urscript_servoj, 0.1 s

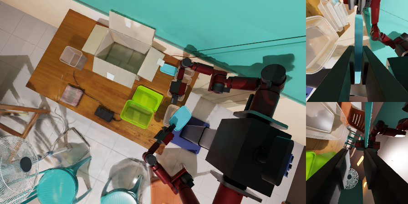R joints 141 -95 81 44 82 -92 -19, 406 -129 184, -19 96 -21, -43 11 89, 21. L joints -108 -102 114 -81 -72 85 3, 342 33 189, -30 -92 -24, -35 -13 93, 8. Camera 484 56 1305, 5 -11 -99, -91 -42 0
servoj([2.4556, -1.6641, 1.4117, 0.7712, 1.4274, -1.6000, -0.3361]) # right
rq_move(185) # right
servoj([-1.8848, -1.7790, 1.9950, -1.4113, -1.2489, 1.4912, 0.0607]) # left
rq_move(230) # left

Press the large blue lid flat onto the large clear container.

servoj([2.4089, -1.6405, 1.3446, 0.9450, 1.3077, -1.5057, -0.2014]) # right
rq_move(191) # right
servoj([-1.7923, -1.7720, 1.9656, -1.4755, -1.2213, 1.4282, 0.0025]) # left
rq_move(255) # left
